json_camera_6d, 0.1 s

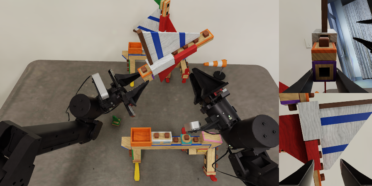R 139 -47 465, -50 -84 23, -6 -23 -97, 37. L 10 -42 549, 85 -52 -10, 45 80 -40, 31. Camera 716, 1 -65 -76
{"right": {"position": [0.139, -0.047, 0.465], "rotation": [-0.864, 0.499, -0.066, -0.058, -0.230, -0.972], "gripper": 0.037}, "left": {"position": [0.010, -0.042, 0.549], "rotation": [-0.287, -0.290, -0.913, 0.446, 0.803, -0.395], "gripper": 0.031}}

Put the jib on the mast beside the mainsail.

{"right": {"position": [0.139, -0.051, 0.467], "rotation": [-0.830, 0.492, -0.264, 0.067, -0.383, -0.922], "gripper": 0.038}, "left": {"position": [0.004, -0.050, 0.557], "rotation": [-0.377, -0.423, -0.824, 0.411, 0.720, -0.559], "gripper": 0.000}}
